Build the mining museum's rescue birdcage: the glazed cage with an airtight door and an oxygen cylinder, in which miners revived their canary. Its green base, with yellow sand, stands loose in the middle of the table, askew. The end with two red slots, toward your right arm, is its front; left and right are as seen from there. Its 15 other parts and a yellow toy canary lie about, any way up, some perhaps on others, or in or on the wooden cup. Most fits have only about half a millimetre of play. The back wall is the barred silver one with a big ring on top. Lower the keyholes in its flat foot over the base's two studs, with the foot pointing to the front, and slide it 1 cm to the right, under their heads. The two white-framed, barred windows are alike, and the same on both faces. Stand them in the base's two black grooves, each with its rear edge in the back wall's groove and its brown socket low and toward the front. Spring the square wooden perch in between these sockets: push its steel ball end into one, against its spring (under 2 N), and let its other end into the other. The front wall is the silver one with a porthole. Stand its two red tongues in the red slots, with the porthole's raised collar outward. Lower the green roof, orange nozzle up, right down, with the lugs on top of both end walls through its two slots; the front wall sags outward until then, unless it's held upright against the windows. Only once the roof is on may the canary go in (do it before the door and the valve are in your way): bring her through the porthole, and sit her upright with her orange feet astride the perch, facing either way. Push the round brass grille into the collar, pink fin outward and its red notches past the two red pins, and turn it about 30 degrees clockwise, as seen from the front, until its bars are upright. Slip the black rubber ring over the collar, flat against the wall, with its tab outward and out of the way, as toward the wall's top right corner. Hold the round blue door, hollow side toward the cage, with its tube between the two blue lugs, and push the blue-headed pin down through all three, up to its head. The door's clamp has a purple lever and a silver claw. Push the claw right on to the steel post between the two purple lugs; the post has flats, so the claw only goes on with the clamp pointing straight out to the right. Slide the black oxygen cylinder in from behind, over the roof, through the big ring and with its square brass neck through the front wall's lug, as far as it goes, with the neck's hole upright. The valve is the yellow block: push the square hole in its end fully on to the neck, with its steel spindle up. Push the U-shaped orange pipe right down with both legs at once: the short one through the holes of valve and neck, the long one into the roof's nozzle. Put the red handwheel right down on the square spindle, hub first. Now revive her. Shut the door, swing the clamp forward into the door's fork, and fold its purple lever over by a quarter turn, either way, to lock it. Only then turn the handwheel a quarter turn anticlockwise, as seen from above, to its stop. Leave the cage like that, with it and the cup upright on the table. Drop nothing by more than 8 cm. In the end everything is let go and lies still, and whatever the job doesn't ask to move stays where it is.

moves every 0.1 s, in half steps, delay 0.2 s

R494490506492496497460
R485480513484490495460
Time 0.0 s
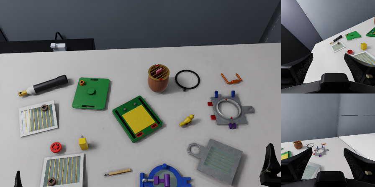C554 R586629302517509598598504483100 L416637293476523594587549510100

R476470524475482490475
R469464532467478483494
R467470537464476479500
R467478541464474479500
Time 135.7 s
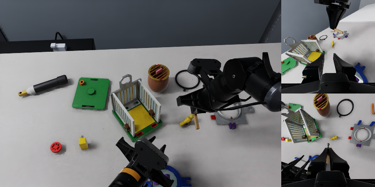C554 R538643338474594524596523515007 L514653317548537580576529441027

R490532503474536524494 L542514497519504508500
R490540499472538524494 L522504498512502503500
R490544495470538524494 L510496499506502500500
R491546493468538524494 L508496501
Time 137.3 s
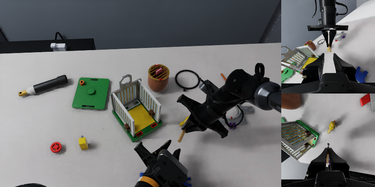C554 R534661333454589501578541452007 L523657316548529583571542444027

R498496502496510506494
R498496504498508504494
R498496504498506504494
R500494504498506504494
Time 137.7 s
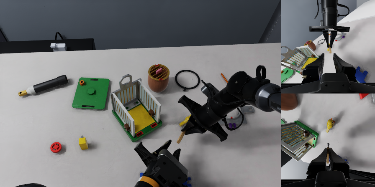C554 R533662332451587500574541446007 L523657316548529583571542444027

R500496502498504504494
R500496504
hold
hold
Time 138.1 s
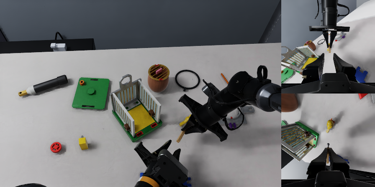C554 R533662332450587501572542445007 L523657316549529583571542444027

hold
L507504509
L513508519
L518512528
L518514529498498502500
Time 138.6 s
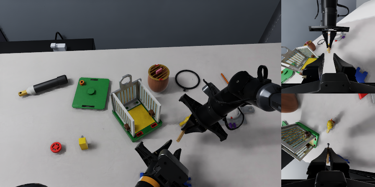C554 R533662332450586501571542444007 L524657317549528583571542444027

L514514527
L510516523
L506514521
L505514518
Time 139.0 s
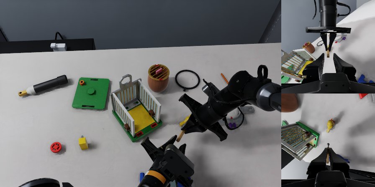C554 R533662332450586501572542444007 L527658321549527583571542444027

L505512514
L505512514
L505512516
L503512512
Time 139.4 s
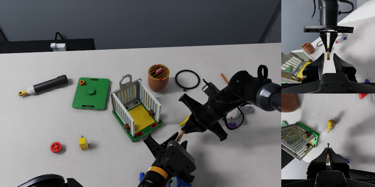C554 R533662332450586501572542444007 L529659323549527583571542444027

L499510508
L498508504
L498508502
L498508502
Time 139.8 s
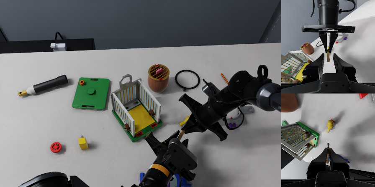C554 R533662332450586501572542444007 L529659325549528583571542444027

L498508502
L496506502
L498504502
hold
hold
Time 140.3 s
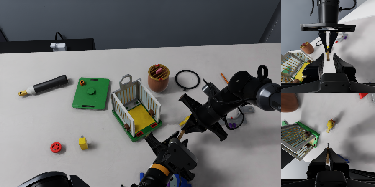C554 R533662332450586501572542444007 L529660325548529583571542444027

L500500500500500500473
L500500500500500500473
L500500500500500500488
L500500500500500500494
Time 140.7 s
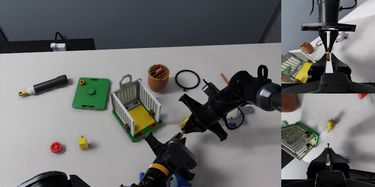C554 R533662332450586501572542444007 L529660325548529583571542444010

L500500500500500500494
L500500500500500500494
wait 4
R498500498500500500518
R498500498500500500518
R498500500500500500513
hold
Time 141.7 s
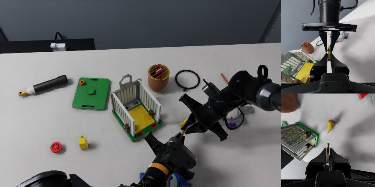C554 R533662332450586501572542444011 L529660326548529583571542444007

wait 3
R508488499
R516476499
R530452498
R542432501
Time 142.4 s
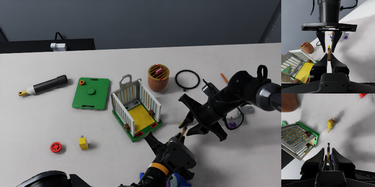C554 R533661332449586500571542444024 L529660326548529583571542444007

R538442501
R528436500508502497500
R518428501514502497500
R516422503516504497500
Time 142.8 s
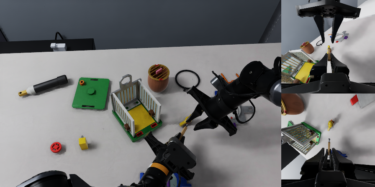C554 R537652332449586501571543443024 L529660326548529583571542444007

R501418508520504498500 L490486505504500500494
R489418511524506498500 L481472513510500501494
R479420512526506496500 L475464514512502501494
R458416521534508497500 L456434529522502502494
